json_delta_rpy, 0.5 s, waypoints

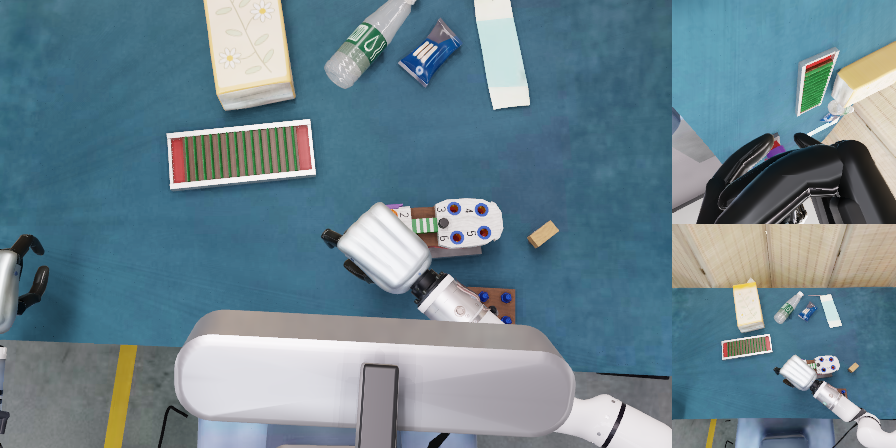R 340 0 207, -17 63 -75, 63 66 41, 27, tips -22 102 113, -42 124 138, -43 79 92, -54 79 74, -68 84 61. L 320 420 187, 42 -61 -67, 88 9 47, 16, tips 28 98 114, 53 115 133, 49 78 87, 63 78 74, 72 83 55. Camera 209 1 1117, 19 1 -98, 3 -100 0

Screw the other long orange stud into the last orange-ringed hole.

{"right": {"position": {"x": 30.5, "y": -59.9, "z": -43.8}, "rotation": {"roll": -17.9, "pitch": 7.4, "yaw": 26.7}, "grip": 0.32, "thumb": {"thumb_x": 0.2, "thumb_y": 0.3, "thumb_z": -0.6}, "index": {"index_x": 0.0, "index_y": -0.7, "index_z": -0.2}}, "left": {"position": {"x": 0.1, "y": -0.1, "z": 0.0}, "grip": 0.18, "thumb": {"thumb_x": -0.2, "thumb_y": 0.3, "thumb_z": -0.4}, "index": {"index_x": 0.0, "index_y": -0.1, "index_z": -0.1}, "ring": {"ring_x": -0.1, "ring_y": 0.0, "ring_z": -0.2}}}
